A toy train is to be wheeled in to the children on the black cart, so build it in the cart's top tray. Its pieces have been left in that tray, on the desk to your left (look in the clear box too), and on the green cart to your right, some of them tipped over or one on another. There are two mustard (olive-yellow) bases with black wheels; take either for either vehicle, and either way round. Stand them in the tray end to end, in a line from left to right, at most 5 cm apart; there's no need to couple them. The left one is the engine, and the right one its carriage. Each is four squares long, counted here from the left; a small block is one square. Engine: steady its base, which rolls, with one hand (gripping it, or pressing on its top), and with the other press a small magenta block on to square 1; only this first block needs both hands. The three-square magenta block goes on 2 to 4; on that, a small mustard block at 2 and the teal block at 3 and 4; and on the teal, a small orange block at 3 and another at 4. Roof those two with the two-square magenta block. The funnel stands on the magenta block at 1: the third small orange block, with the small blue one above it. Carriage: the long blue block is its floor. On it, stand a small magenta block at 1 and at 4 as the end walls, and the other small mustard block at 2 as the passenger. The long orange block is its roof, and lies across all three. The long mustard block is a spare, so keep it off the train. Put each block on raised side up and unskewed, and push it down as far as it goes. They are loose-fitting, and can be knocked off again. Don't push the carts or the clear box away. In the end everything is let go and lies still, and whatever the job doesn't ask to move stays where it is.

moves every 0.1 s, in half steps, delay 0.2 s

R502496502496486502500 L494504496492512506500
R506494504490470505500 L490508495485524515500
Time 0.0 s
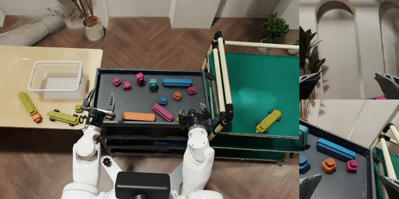C563 R557736360504544590593465513075e547756243 L452716371523483596597508479075e439754234

R518488505490468503500 L484502495485528519500
R516488505490468503500e553490547 L488502495485528519500
R514488503490468503500e551486547 L484506495485528519500
R516488503492468502500 L486506495485528519500
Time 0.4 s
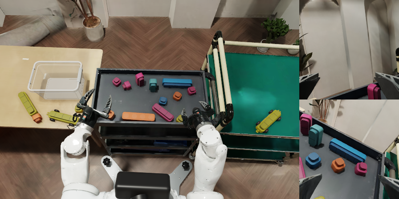C563 R557735361483550585588469536075e559755249 L450719369539496592591513461075e429752237

R516490503490468503500 L482506495485528521500
R514490503488468505500e586462529 L484506495485528519500
R514488503490466505500e587454525 L482506497485528519500
R514492501490466503500 L482506495483528519500
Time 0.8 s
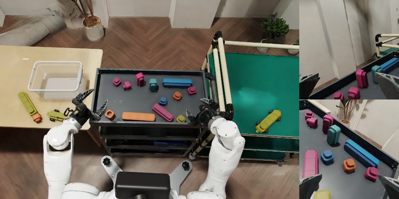C563 R558733361461555574577475559075e572750257 L448721367558512581579517441075e413747243

R510492501488468503500 L478504497483526521500
R510492501488468503500 L480504497485528521500
R512492501488466505500 L480504495485528519500
R512492501488466505500 L478504497485526519500
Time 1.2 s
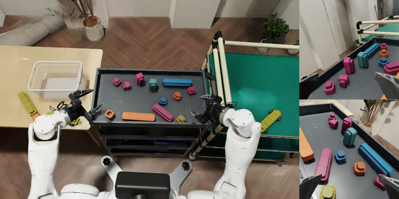C563 R560731360443559557559482578075e589739262 L445723366571529564562517424075e399737251

R512494501488468503500 L478502497485526519500
R510494501488468503500 L478500497485528519500
R512494501490470503500e548400527 L476498499487524519500
R512494503490476503500e535408526 L476492501491518517500
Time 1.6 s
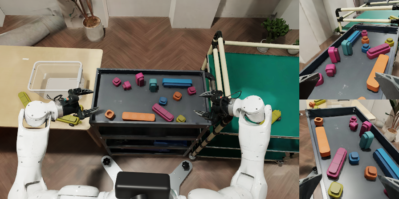C563 R561729360429560535537490592075e602723267 L442726363578545543542512410075e389724260

R512496503492480500500 L482492501493516512500e478438531
R508498502496490500500 L484494501493516510500e484442531
R506500502 L478492501493516512500
Re510476495 L482488503493516510500
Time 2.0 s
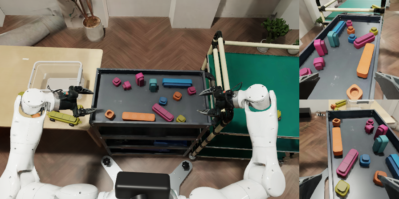C563 R563727360423561519520496598075e609706272 L440728362579556526527507404075e385713269

Re512472495 L492488504496510506500
L500488508e494478506
L502496502e492480496
L492496502
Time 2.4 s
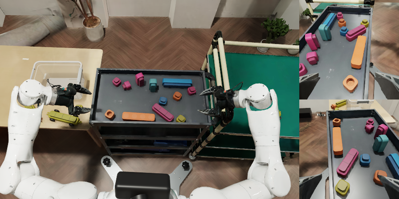C563 R563727360423561518520496598075e610703271 L437727362577562515517503402075e385708275

L496496502
hold
hold
hold
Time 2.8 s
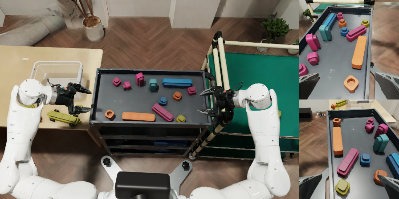C563 R563727360423561518520496598075e610703271 L437727362577562516517504402075e384706275

hold
hold
hold
L522518505493504510490
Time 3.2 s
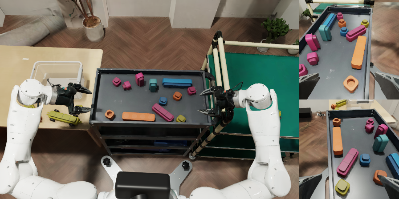C563 R563727360423561518520496598075e610702271 L437727362577562516517504402075e384706276

L547536512485510521490
L543518510493510512495
L541508514495510512500
L547530513485512521500e521460557
L539512512493510514500
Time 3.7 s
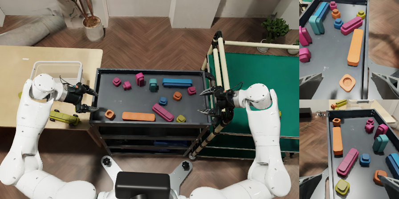C563 R563727360423561518520496598075e610702271 L443734363570571506512497401066e387705283

L537500520497508514500
L547528517487510521500
L543518512491510515500
L543506516493510512500
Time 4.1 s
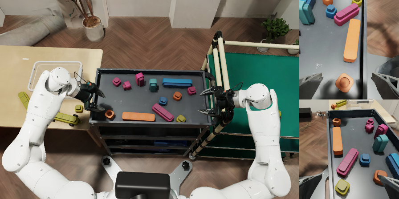C563 R563727360423561518520496598075e610702271 L451741365560580495507488401066e392699292

L549528513485512521500
L543514510493510514500
L547506515495510514500
L547530513487510521500
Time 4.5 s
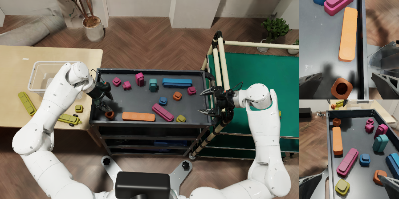C563 R563727360423561518520496598075e610702271 L459747367549586483501480402066e400692303

L544518508491512515500
L541510510493512512500e564462539
L532520508489508515500
L538518508493510516500
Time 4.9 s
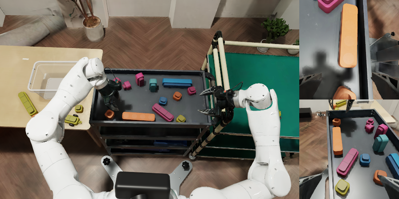C563 R563727360423561518520496598075e610702271 L465752368538589474498473404066e412686312

L530508506497508510500
L524510501494506508500
L516512501494506508500
L518510501496506508500
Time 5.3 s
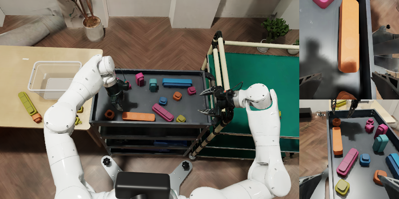C563 R563727360423561518520496598075e610702271 L470756369528590467497467406066e425681318

L518506501496506508500
L514508499494506508500
L516508501496506508500
L518506501498506508500
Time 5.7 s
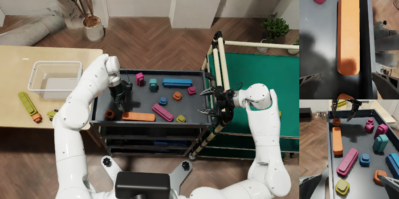C563 R563727360423561518520496598075e610702271 L472759369523590462496462407066e435678320

L514504499498504504500
L508500500
hold
hold
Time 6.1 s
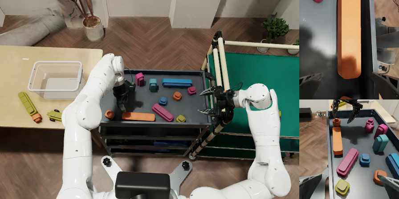C563 R563727360423561518520496598075e610702271 L474760369519590461495461408066e444676321

hold
hold
hold
hold
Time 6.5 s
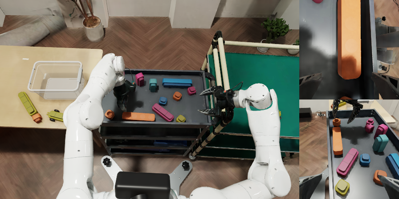C563 R563727360423561518520496598075e610702271 L474760369518590461495461408066e446676321

hold
hold
hold
hold
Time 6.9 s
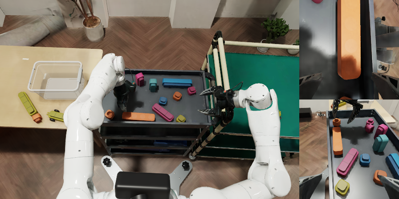C563 R563727360423561518520496598075e610702271 L474760369518590461495461408066e446676321

hold
L499528490
L501550482
L499552478
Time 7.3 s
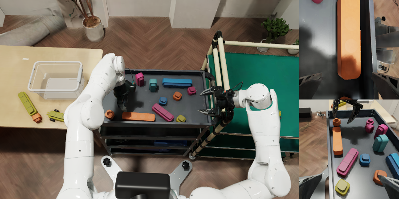C563 R563727360423561518520496598075e610702271 L474761369518590461495461408066e446676321

L497536486
L497530488
L497528488
L495526488
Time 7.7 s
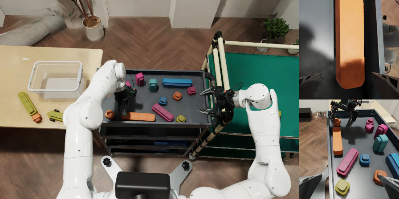C563 R563727360423561518520496598075e610702271 L475769366518590461494461408066e445677322

L496522492
L498518492
L498516492
L498516494
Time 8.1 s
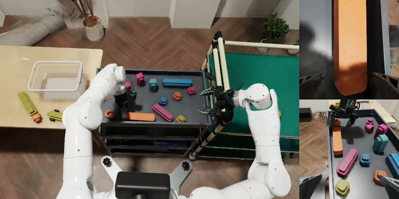C563 R563727360423561518520496598075e610702271 L475773364518590461495461408066e444679322

L496518494
L496516492
L498510494498498500460
L498504498498498500460e508500500
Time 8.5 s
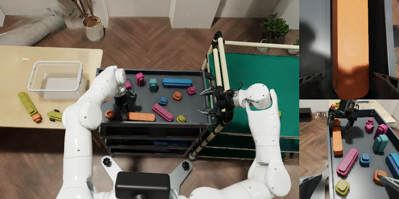C563 R563727360423561518520496598075e610702271 L474776363518590461495461408066e444679322

L498502500500500500460e508498500
L498504504502502502460
L498504504502500502460
L498504502502500502460
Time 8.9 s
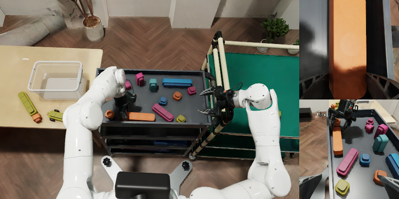C563 R563727360423561518520496598075e610702271 L474776362518589459495460409046e444679322

L498504502
L498504502
L498504502
L498504502
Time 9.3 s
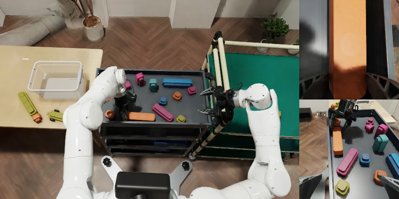C563 R563727360423561518520496598075e610702271 L474776363518590460495460409046e444678322

L498504502
L498504502
L498504502
L498504502
L498504502
L498504502
L498504502
L498504502
L498504502
L496476502502494500490
L494448502502490498490
L488444507504478492490
L484458509505466490490
L476470507504462492490
L477470511504462492490
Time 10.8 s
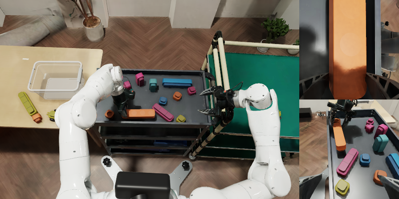C563 R563727360423561518520496598075e610702271 L474769363525590464504462408046e439671320

L479474511504462492490
L479476513504462492490
L481478513504462492490e436490473
L481480513504462494490e436494471
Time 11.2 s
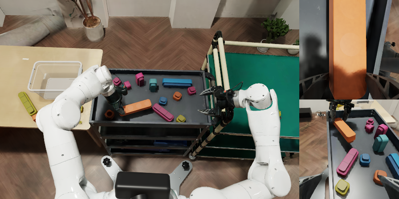C563 R563727360423561518520496598075e610702271 L470764366537590476527464411046e427665316

L479482513502462494490
L479482515502462494490
L483482515504462494490
L483484515502462494490
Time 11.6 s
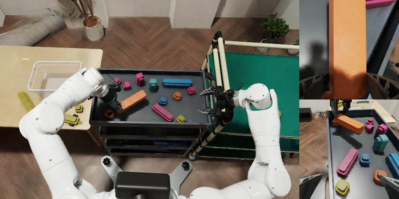C563 R563727360423561518520496598075e610702271 L466760369545589489550465420046e416663311

L483486513502462494490
L483486515502462494490
L483486513502462494490
L483488515502462496490
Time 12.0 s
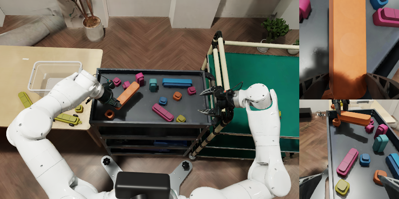C563 R563727360423561518520496598075e610702271 L463758373548587504569465436046e408662305

L485490513500462496490
L487490515500462496490
L487490517502464496490e473508479
L485492515500464496490e475510481
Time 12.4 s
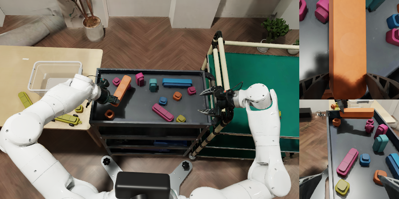C563 R563727360423561518520496598075e610702271 L460756376547586519583464457046e402662300

L485500513498462494490
L485502513498462496490
L487502513498462496490
L489504513496464496490
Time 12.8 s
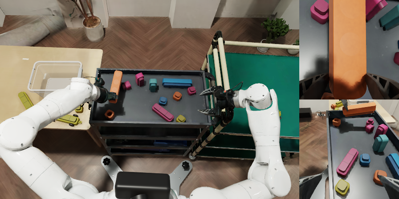C563 R563727360423561518520496598075e610702271 L457755380541585531591463481046e399663297

L491510513494464496490
L493514514492464496490
L499520510490468497490e503522514
L499520510490472497490e501528512
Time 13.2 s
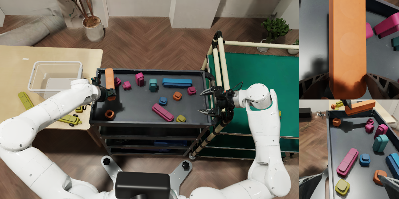C563 R563727360423561518520496598075e610702271 L454755384534585540591460508046e399663297

L496524504490478497490
L496524502492482496490
L504516504492484496490
L502518502492486498490e498532508
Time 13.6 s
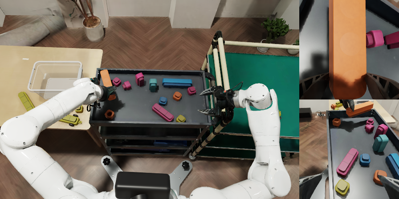C563 R563727360423561518520496598075e610702271 L454758386528587540587459527046e399667300

L502516504492486498490e494540506
L496524496492486496490
L494518494494492498490
L498506498
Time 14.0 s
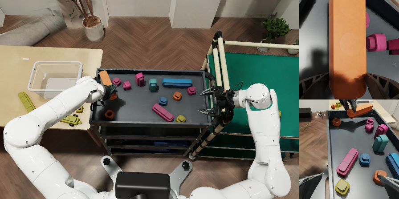C563 R563727360423561518520496598075e610702271 L455760387525589539583460537046e400671302

hold
L502502498
L502502496
L502504496
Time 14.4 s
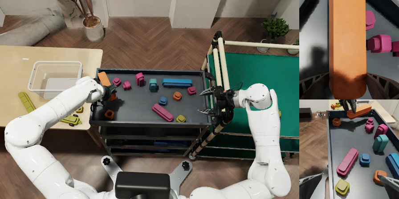C563 R563727360423561518520496598075e610702271 L454761387525589538582460540046e400672302

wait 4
L502504500
L502510498502502498490
L502518498e490530497
L496526498e490538497
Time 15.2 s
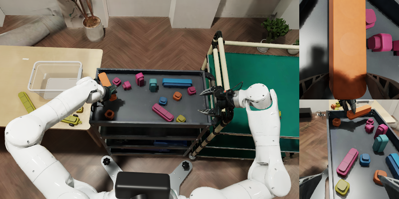C563 R563727360423561518520496598075e610702271 L455762387526589538582459540046e400673302

L494532496
L492532496
L496524502
L498526500e496532500
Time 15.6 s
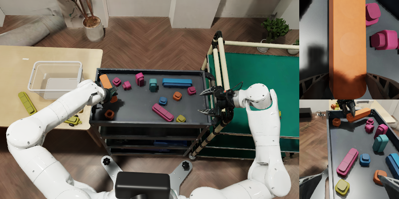C563 R563727360423561518520496598075e610702271 L455767387526589538582459539046e399678302

L498524500e494536498
L494528494
L492524496
L496514502
